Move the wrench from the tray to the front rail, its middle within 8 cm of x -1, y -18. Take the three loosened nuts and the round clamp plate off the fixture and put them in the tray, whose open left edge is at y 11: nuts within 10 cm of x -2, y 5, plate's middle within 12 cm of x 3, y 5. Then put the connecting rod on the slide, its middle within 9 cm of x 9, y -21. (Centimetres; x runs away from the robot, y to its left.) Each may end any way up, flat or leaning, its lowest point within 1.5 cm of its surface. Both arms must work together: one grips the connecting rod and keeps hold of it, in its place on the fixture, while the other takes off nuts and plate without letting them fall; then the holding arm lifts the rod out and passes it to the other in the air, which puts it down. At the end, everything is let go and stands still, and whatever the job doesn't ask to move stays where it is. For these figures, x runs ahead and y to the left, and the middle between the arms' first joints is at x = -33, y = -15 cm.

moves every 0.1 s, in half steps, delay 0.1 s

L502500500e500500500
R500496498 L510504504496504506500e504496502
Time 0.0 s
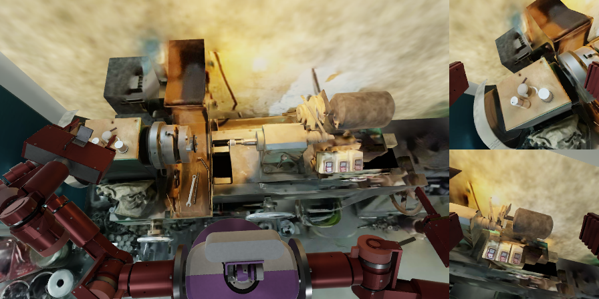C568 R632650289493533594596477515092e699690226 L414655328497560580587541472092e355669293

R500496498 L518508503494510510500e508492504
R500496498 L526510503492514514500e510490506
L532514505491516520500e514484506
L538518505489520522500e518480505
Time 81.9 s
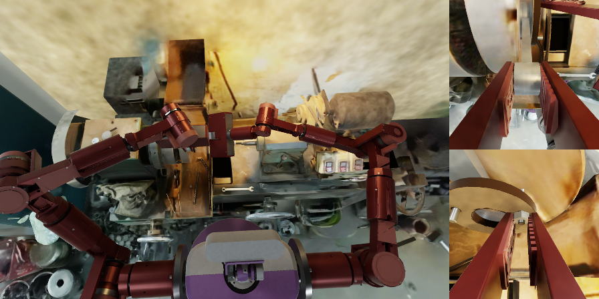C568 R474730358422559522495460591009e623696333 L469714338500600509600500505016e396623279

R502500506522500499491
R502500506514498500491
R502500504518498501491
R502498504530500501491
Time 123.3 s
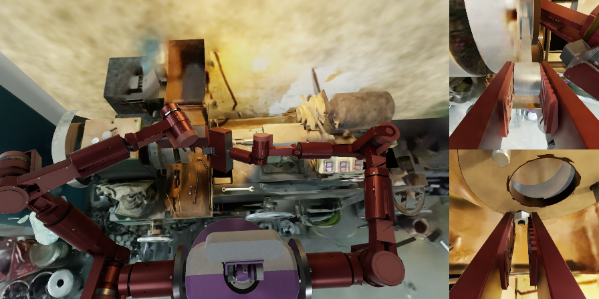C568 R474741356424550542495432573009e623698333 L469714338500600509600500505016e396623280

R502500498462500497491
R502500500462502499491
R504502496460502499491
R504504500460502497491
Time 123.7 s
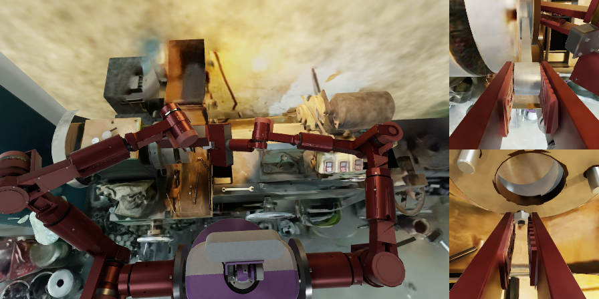C568 R474741356425560527494454588009e623696333 L469714338500600509600500505016e396623280

R502502500460502497491
R500500500500500500491
R500500500500500500491
R500500498490498498491
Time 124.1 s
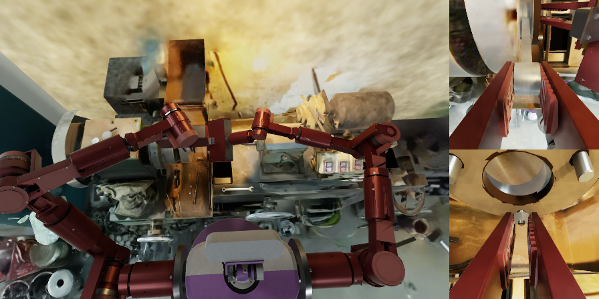C568 R474742355426565517495469595009e621698333 L469714338500600509600500505016e396623280

R490500500
R488500502
R504496498
R514492494
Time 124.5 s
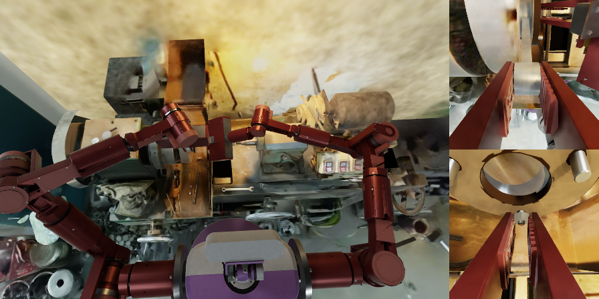C568 R474742355427566514494473596009e620698333 L469714338500600509600500505016e396623280

R506490504
R490492510
R489474520
R494490508e492498500
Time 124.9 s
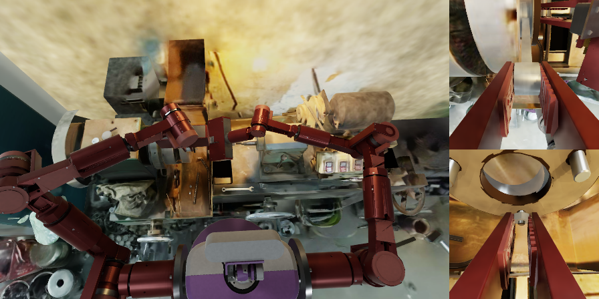C568 R474742355427567514494473596009e620698333 L469714338500600509600500505016e396623280

R496494502
R498496504
R498496504
R498494504
R498494504
R498494504
R496496504
R496496504
R498494504
R498494504
R498494504
R498496504
R498498504508502502491
R500498504514502504491
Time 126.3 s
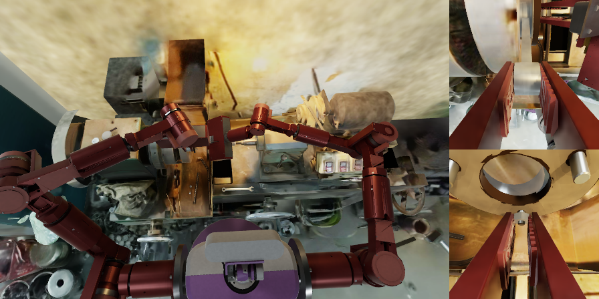C568 R474742355428568514493473596009e619698333 L469714338500600509600500505016e396623280

R502498506514502504491
R502498506514502502491
R500498504514500502491
R500500506516500503491
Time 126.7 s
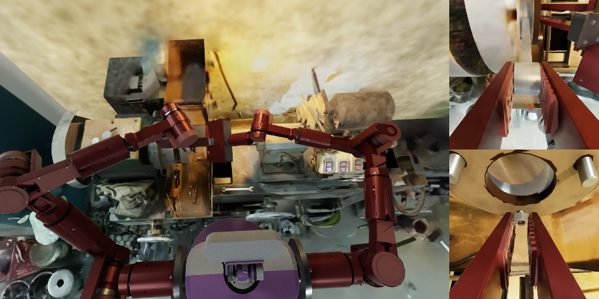C568 R474741355427565521495463593009e621696333 L469714338500600509600500505016e396623280

R502500506518500501491
R502500504518500501491
R502500504516500501491
R502500506520500501491
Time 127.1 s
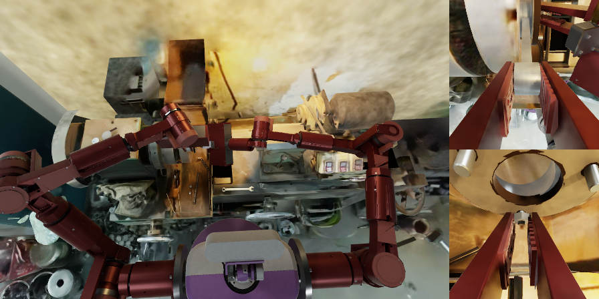C568 R474741356425560529495452588009e622695333 L469714338500600509600500505016e396623280

R502502506524500501491
R504502506522502501491
R502500504524502501491
R500500506530500501491
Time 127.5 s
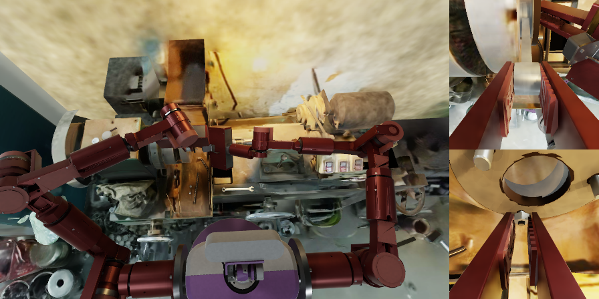C568 R474741356424553538496438579009e623695333 L469714338500600509600500505016e396623280

R502500504520500499491
R502500504
R500500504
hold
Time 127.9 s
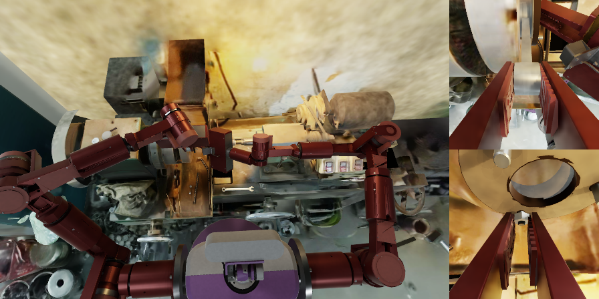C568 R474741356424548543497430572009e623696333 L469714338500600509600500505016e396623280

R502500504
R502500504
R500500504
R500500504
R502502502490500498491
R502502500480498497491
R500500502478500499491
R502502502478502499491
R502502500478500499491
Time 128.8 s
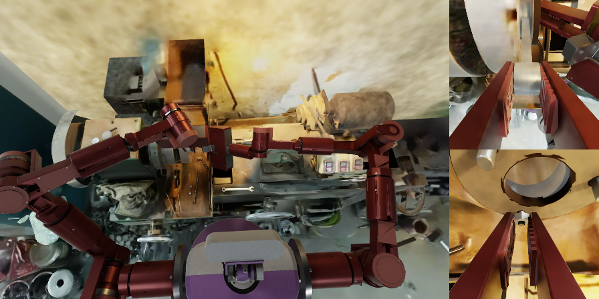C568 R474741356425555536495440580009e623694333 L469714338500600509600500505016e396623280

R502502502478500499491
R502502502476502499491
R502500500476502499491
R502502500476502499491
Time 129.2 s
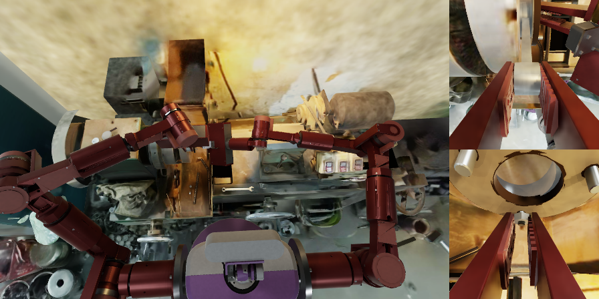C568 R474741356425561526494455589009e622694333 L469714338500600509600500505016e396623280

R502502502476502499491
R502502502478500499491
R502502502478500499491
R502502502486502500491
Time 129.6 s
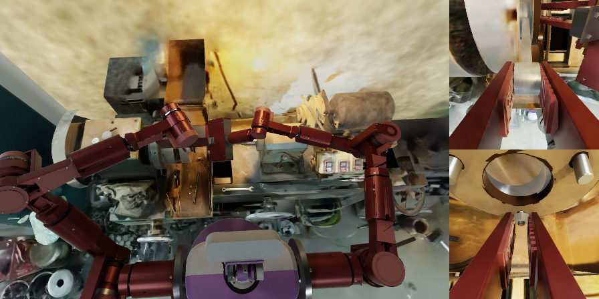C568 R474741355426565515494471596009e621697333 L469714338500600509600500505016e396623280

hold
R502502504
R502502504
R502500502
hold
R502500504
hold
R502502500488502498491
R502502498478502497491
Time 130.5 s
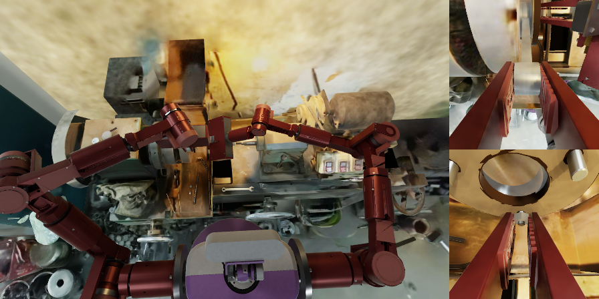C568 R474742355426566511494476597009e620698333 L469714338500600509600500505016e396623280

R502502498474500497491
R504502500472500499491
R502502500474502499491
R502502498474502499491
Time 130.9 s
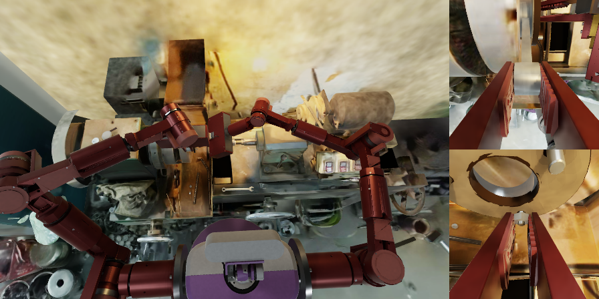C568 R474742355427568499494495600009e617702334 L469714338500600509600500505016e396623280

R504502498472500499491
R502502498472500497491
R502500500474500497491
R504502500474502499491
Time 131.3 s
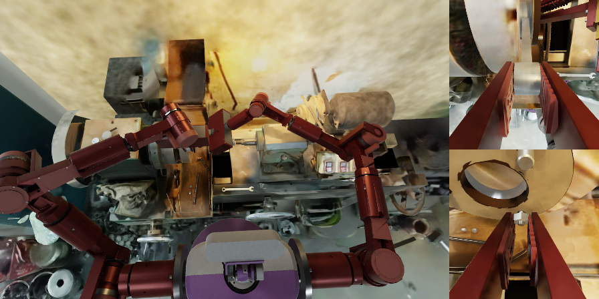C568 R474741354428567485494516599009e614705334 L469714338500600509600500505016e396623280

R504502502500502500491
R504502506526500501491
R504500506534500501491
R504500504534500501491
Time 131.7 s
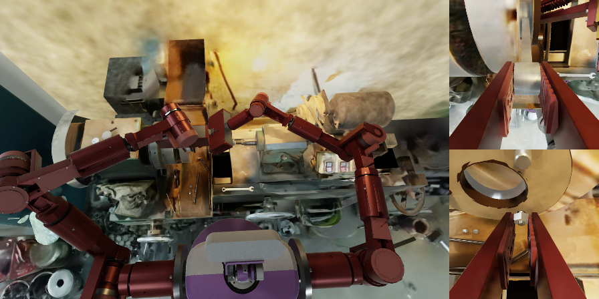C568 R474741354427567489495512599009e615705334 L469714338500600509600500505016e396623280

R504502504534498501491
R504502506534498501491
R504500506534500501491
R504500506534500499491
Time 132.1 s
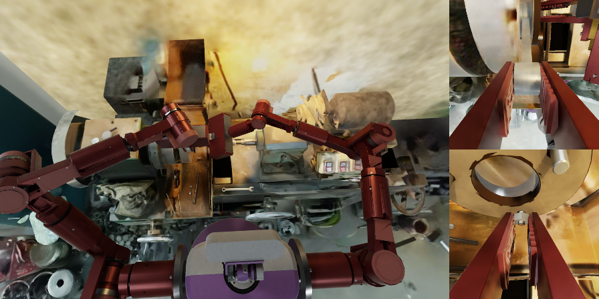C568 R474741355426567505495486599009e619700334 L469714338500600509600500505016e396623280

R502502506536500499491
R502502506536500501491
R504498506534498501491
R504498506534498501491
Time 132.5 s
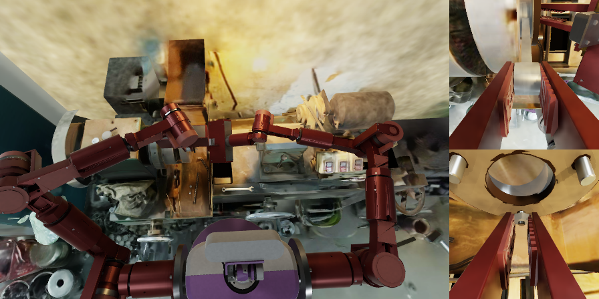C568 R474741355425562522496462592009e622694333 L469714338500600509600500505016e396623280

R504500506536500501491
R504500506536500499491
R502502506534500499491
R502502506534500501491
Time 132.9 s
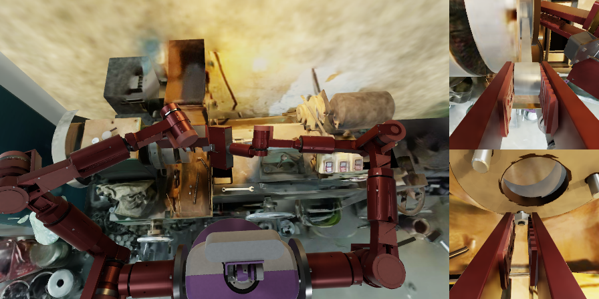C568 R474741356424554537496440580009e623692333 L469714338500600509600500505016e396623280

R504500504520500499491
R504502504506500498491
R502502504
R502502504
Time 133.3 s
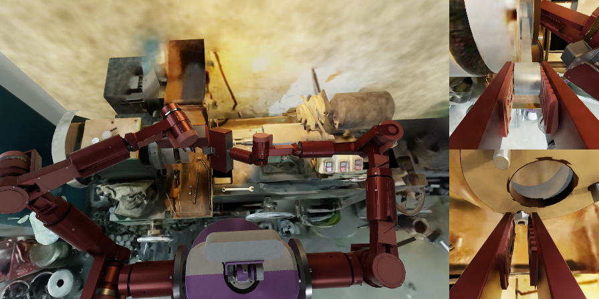C568 R474741356424549543496431572009e623693333 L469714338500600509600500505016e396623280

R504502504
R504502504
R504502504
R504502504
R502502504490500498491
R502502502478500499491
R502500500474502499491
R502502500472502499491
R504504500472502497491
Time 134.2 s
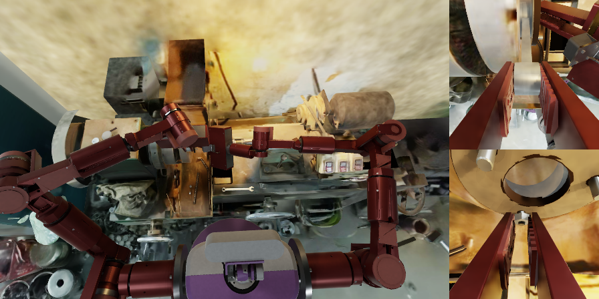C568 R474741356424555535495442581009e623691332 L469714338500600509600500505016e396623280

R504502500472502497491
R502502500472502499491
R502504500472502499491
R504504500472502499491
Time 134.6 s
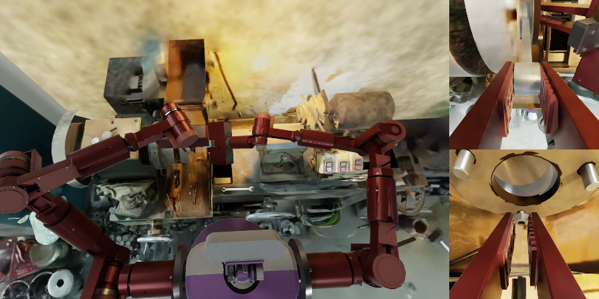C568 R474741355425562523494460591009e622692333 L469714338500600509600500505016e396623280

R504504500472502499491
R502504500472502499491
R502502498472500497491
R504504498472500497491
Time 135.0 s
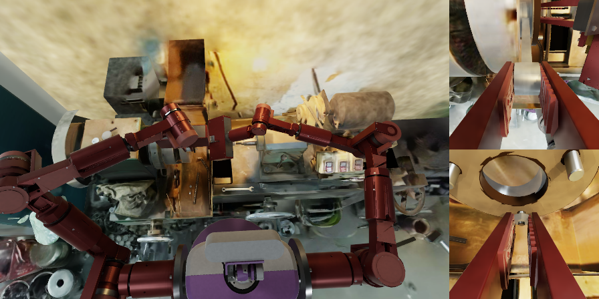C568 R474741355426566510494479598009e621696333 L469714338500600509600500505016e396623280

R504502500472502499491
R504502500472502499491
R502504498472502497491
R502502498472502497491
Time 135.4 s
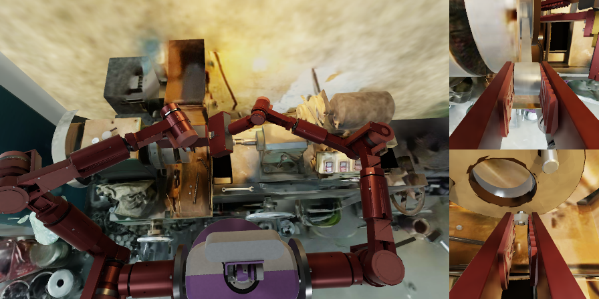C568 R474741355426568496494499600009e617701334 L469714338500600509600500505016e396623280

R504502500472500499491
R504502500472500499491
R504502500474500497491
R504502502500500498491
